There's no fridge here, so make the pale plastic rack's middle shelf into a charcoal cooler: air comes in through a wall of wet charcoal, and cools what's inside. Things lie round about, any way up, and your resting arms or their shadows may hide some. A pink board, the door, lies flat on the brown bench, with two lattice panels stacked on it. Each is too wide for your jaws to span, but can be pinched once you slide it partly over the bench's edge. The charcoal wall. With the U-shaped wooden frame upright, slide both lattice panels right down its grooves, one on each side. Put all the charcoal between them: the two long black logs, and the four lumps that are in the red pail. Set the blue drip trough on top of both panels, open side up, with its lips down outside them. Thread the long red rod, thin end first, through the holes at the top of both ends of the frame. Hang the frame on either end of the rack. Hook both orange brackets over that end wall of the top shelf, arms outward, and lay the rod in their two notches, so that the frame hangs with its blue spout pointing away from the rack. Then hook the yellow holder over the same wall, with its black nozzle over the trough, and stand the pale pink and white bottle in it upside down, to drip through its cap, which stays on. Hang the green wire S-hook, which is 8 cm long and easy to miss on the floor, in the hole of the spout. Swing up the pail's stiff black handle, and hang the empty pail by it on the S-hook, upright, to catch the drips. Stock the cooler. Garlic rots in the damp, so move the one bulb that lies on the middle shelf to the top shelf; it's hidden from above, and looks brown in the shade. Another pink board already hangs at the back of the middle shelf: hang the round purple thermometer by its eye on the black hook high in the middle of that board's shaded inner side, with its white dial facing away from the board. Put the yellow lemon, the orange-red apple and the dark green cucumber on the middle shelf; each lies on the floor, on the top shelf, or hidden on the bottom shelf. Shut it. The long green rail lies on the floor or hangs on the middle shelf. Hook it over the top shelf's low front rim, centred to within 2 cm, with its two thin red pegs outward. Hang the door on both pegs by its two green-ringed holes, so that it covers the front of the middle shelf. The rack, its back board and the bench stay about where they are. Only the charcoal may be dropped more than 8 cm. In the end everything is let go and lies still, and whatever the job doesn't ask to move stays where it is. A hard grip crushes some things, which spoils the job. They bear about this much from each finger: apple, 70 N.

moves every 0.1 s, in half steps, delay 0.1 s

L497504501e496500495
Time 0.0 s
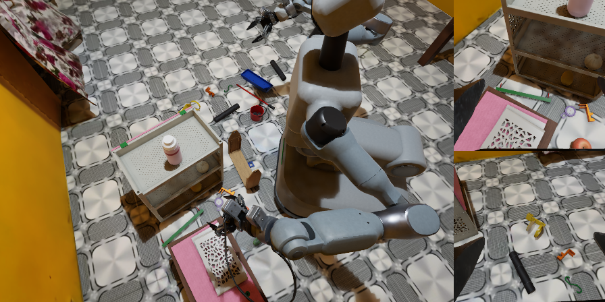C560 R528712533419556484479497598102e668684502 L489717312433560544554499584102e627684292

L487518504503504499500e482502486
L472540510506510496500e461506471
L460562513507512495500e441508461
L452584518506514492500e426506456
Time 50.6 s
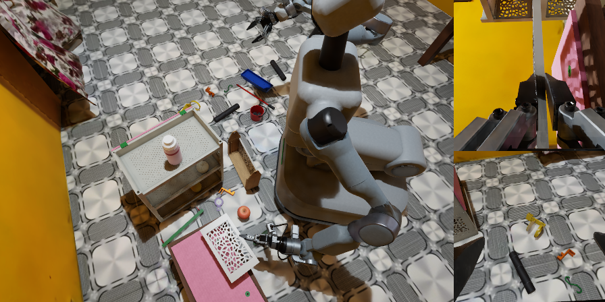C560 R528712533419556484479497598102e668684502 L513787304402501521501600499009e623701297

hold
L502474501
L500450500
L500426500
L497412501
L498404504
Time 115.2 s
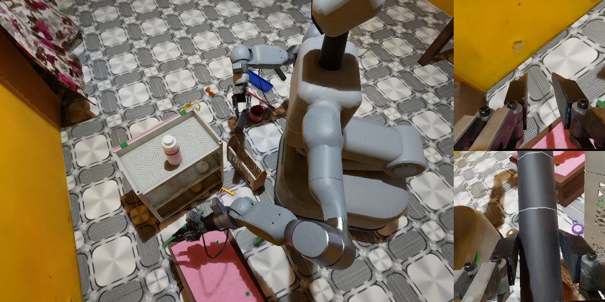C560 R519743424503550413403524511037e600732516 L447759296412541477500549587023e560662272

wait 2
R500504496e496502498
R500520487504494502490e486504497
R500542473508488506490e471506494
R500560460510482507490e459506492
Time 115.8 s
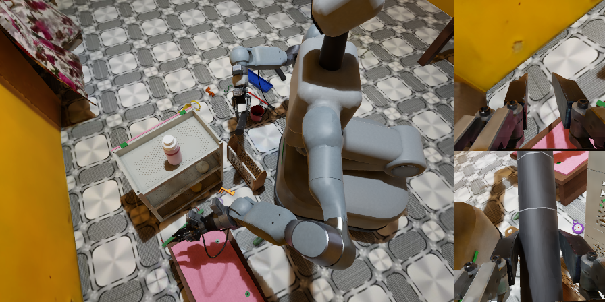C560 R520749420506554416402520505037e595733515 L447759296412541477500549587023e560662272

R504576453513476509490e448506492
R508588448519470512490e438506489
R515596449521466515490e432504488
R520602452522462518490e431500490
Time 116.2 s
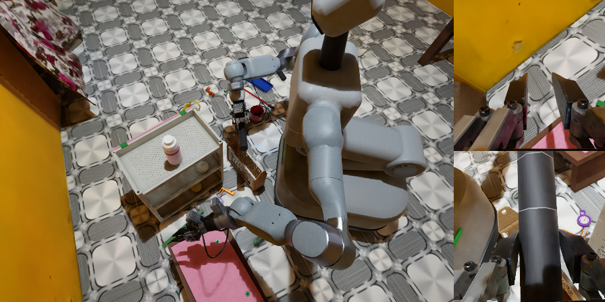C560 R521765412516564425401511488037e585733513 L447759296412541477500549587023e560662272

R524606463525460517490e429496489
R525602472525460517490e429492489
R521596486522460518490e434490489
R519588498523462516490e440488490
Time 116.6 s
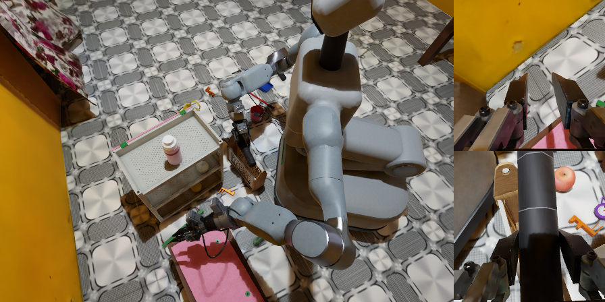C560 R526786406525579443408501461037e572732511 L447759296412541477500549587023e560662272

R513574505520468514490e449488490
R510554507514476512490e462490494
R504534509510486507490e479494496
R501514503504496502490e490498497
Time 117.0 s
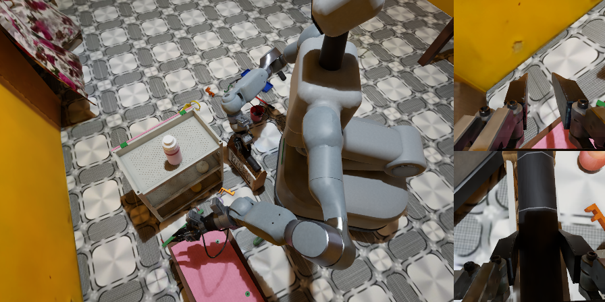C560 R528797407527586458416499445037e565731509 L447759296412541477500549587023e560662272

hold
hold
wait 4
R499506502
R499512502
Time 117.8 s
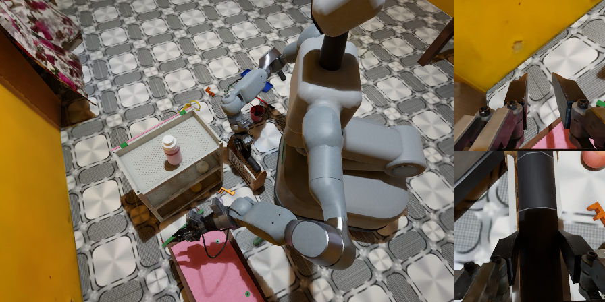C560 R528798407527586457416499445037e563730510 L447759296412541477500549587023e560662272

R501516503500498500490e476480512
R502516501e469474516
R498516508
R499512506
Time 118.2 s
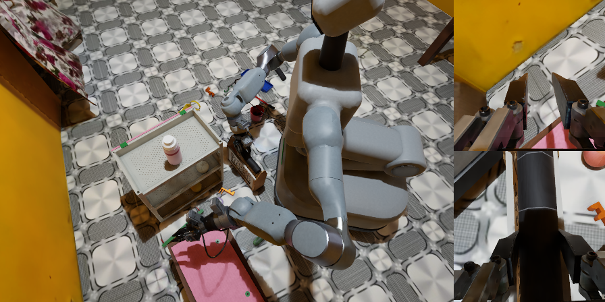C560 R528801407527586458417499445037e560727511 L447759296412541477500549587023e560662272

R501508503
R500508500e478480509
R502510501500498500490e474476511
R497512510
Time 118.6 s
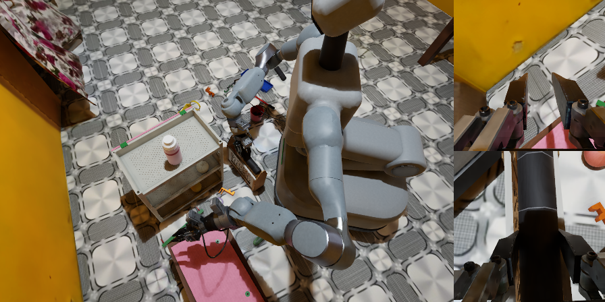C560 R528802406527586457417499444037e558726512 L447759296412541477500549587023e560662272

R499512506
R501510503
R502510501e487490503
R502510501e485488503
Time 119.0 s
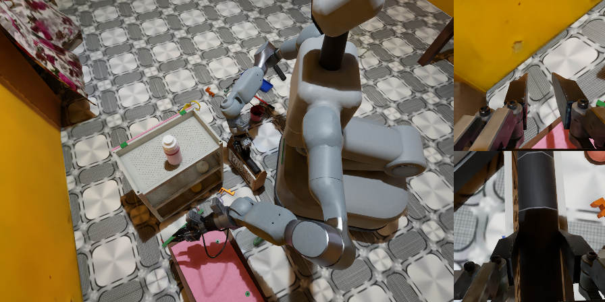C560 R528804407527586457417499444037e557724513 L447759296412541477500549587023e560662272

R499512506502498501490
R497510505
R499506502
hold
